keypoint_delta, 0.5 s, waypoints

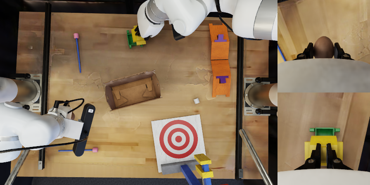R 3 743 273, -34 94 -5, -17 -1 99, 10. L -288 737 -77, -12 99 5, 26 -1 97, 44. Camera 860, 0 100 3, 100 0 0

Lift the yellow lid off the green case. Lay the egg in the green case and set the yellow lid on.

R610499498499501510502501491 L564471603498502490515502498
